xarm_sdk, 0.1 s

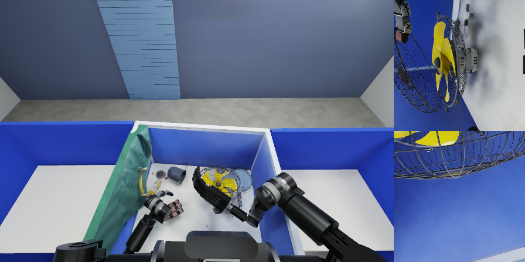R 508 -55 268, 48 48 -73, 73 23 64, 117, tips -38 83 169, 69 209 225, 64 236 200, 62 256 169. L 469 211 149, 92 1 -40, 31 61 73, 82, tips -28 -95 160, -3 -182 188, -10 -205 163, -12 -221 133. Camera -48 48 1421, 66 1 -75, 1 -100 -1
right.set_servo_cartesian([508.1, -55.5, 267.6, 138.8, -14.1, 119.6])
right.set_gripper_position(850)
right.move_thumb(-37.5, 83.2, 168.7)
right.move_index(69.0, 208.8, 225.4)
right.move_middle(64.3, 236.1, 200.5)
right.move_ring(62.4, 256.0, 168.9)
left.set_servo_cartesian([468.8, 211.5, 149.4, 118.6, 34.1, 107.7])
left.set_gripper_position(568)
left.move_thumb(-28.0, -95.5, 159.6)
left.move_index(-3.4, -181.7, 188.1)
left.move_middle(-10.2, -204.6, 163.2)
left.move_ring(-12.3, -220.9, 132.5)

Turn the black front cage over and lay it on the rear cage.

right.set_servo_cartesian([488.2, -36.5, 221.0, 146.7, -11.5, 126.8])
right.set_gripper_position(847)
right.move_thumb(-37.7, 83.2, 168.7)
right.move_index(68.7, 208.8, 225.4)
right.move_middle(64.0, 236.0, 200.4)
right.move_ring(62.3, 256.0, 168.9)
left.set_servo_cartesian([468.6, 211.2, 149.6, 118.7, 34.1, 107.7])
left.set_gripper_position(564)
left.move_thumb(-28.0, -95.5, 159.7)
left.move_index(-3.1, -181.9, 188.2)
left.move_middle(-9.8, -204.9, 163.3)
